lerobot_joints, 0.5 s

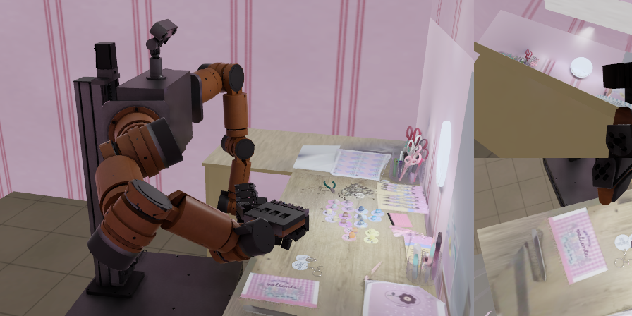R joints 113 -11 32 98 -138 -38 28, 470 -368 126, -17 15 -97, -89 -44 9, 50, tips -96 -74 149, -103 -125 153, -80 -143 150, -37 -90 43, -19 -109 34. L joints -98 -99 -148 -12 -56 -111 106, 433 90 12, 99 -12 0, -4 -38 92, 0, tips -102 87 135, -85 96 132, -44 81 110, -37 91 42, -19 109 34. Torso joints 438. Base. Camera 582 -1640 856, -15 93 -34, 99 16 0
{"right_j1.pos": 112.7, "right_j2.pos": -10.5, "right_j3.pos": 32.3, "right_j4.pos": 97.6, "right_j5.pos": -138.1, "right_j6.pos": -38.3, "right_j7.pos": 28.3, "right_grip.pos": 34, "right_thumb_x.pos": -95.8, "right_thumb_y.pos": -73.8, "right_thumb_z.pos": 148.9, "right_index_x.pos": -103.1, "right_index_y.pos": -124.6, "right_index_z.pos": 153.3, "right_middle_x.pos": -79.9, "right_middle_y.pos": -143.4, "right_middle_z.pos": 150.1, "right_ring_x.pos": -36.8, "right_ring_y.pos": -90.2, "right_ring_z.pos": 43.4, "right_little_x.pos": -19.1, "right_little_y.pos": -109.0, "right_little_z.pos": 34.4, "left_j1.pos": -98.3, "left_j2.pos": -98.7, "left_j3.pos": -148.2, "left_j4.pos": -12.4, "left_j5.pos": -56.0, "left_j6.pos": -111.4, "left_j7.pos": 106.4, "left_grip.pos": 0, "left_thumb_x.pos": -101.7, "left_thumb_y.pos": 86.8, "left_thumb_z.pos": 135.1, "left_index_x.pos": -84.8, "left_index_y.pos": 95.6, "left_index_z.pos": 132.3, "left_middle_x.pos": -43.7, "left_middle_y.pos": 81.0, "left_middle_z.pos": 109.6, "left_ring_x.pos": -37.4, "left_ring_y.pos": 90.7, "left_ring_z.pos": 41.6, "left_little_x.pos": -18.5, "left_little_y.pos": 109.1, "left_little_z.pos": 34.0, "t1.pos": 437.9, "forward.pos": 0.0, "left.pos": 0.0, "turn_left.pos": 0.0}

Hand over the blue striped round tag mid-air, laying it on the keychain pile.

{"right_j1.pos": 112.7, "right_j2.pos": -10.5, "right_j3.pos": 32.3, "right_j4.pos": 97.6, "right_j5.pos": -138.1, "right_j6.pos": -38.3, "right_j7.pos": 28.3, "right_grip.pos": 33, "right_thumb_x.pos": -95.4, "right_thumb_y.pos": -73.8, "right_thumb_z.pos": 148.9, "right_index_x.pos": -103.7, "right_index_y.pos": -125.3, "right_index_z.pos": 153.4, "right_middle_x.pos": -80.2, "right_middle_y.pos": -143.7, "right_middle_z.pos": 150.2, "right_ring_x.pos": -37.0, "right_ring_y.pos": -90.3, "right_ring_z.pos": 43.2, "right_little_x.pos": -19.3, "right_little_y.pos": -109.2, "right_little_z.pos": 34.2, "left_j1.pos": -110.7, "left_j2.pos": -84.9, "left_j3.pos": -137.9, "left_j4.pos": -53.4, "left_j5.pos": -65.3, "left_j6.pos": -103.1, "left_j7.pos": 121.4, "left_grip.pos": 0, "left_thumb_x.pos": -101.1, "left_thumb_y.pos": 86.3, "left_thumb_z.pos": 135.7, "left_index_x.pos": -84.3, "left_index_y.pos": 95.2, "left_index_z.pos": 133.0, "left_middle_x.pos": -43.8, "left_middle_y.pos": 81.1, "left_middle_z.pos": 109.7, "left_ring_x.pos": -37.2, "left_ring_y.pos": 90.7, "left_ring_z.pos": 42.4, "left_little_x.pos": -18.4, "left_little_y.pos": 109.2, "left_little_z.pos": 34.7, "t1.pos": 437.6, "forward.pos": 0.0, "left.pos": 0.0, "turn_left.pos": 0.1}
